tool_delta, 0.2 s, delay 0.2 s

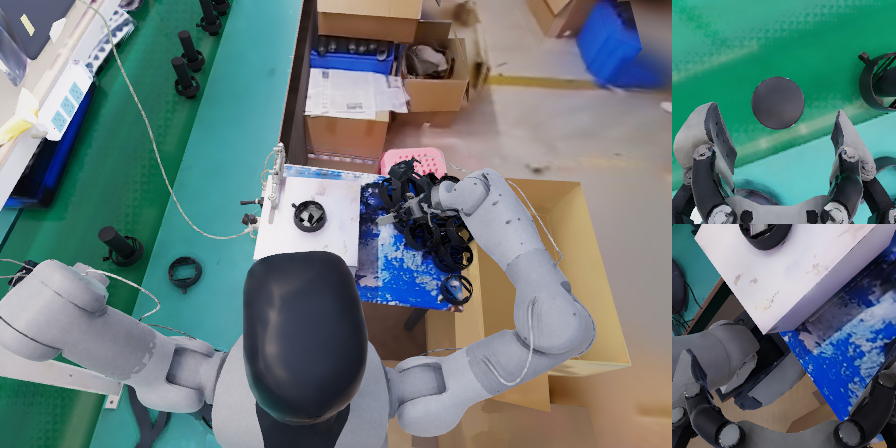R 161 859 511, -68 71 18, 62 43 65, 125. L -669 972 325, -59 77 24, 38 0 92, 86. Camera 1163, 2 87 49, 100 -3 0

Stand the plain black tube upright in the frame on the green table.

R500500500500500500501 L492496528501500500498
